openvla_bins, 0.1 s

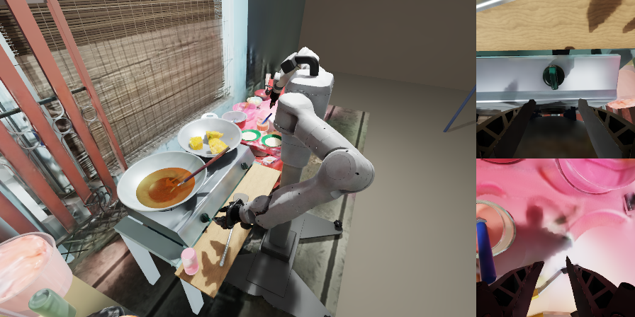R 264 -420 1758, -16 59 79, 20 -77 61, 32. L -88 244 934, -73 21 65, -47 54 -70, 56. Camera 1103, 0 -78 -62

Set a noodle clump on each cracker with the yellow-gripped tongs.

129 128 128 128 129 129 98 128 128 128 128 128 128 172
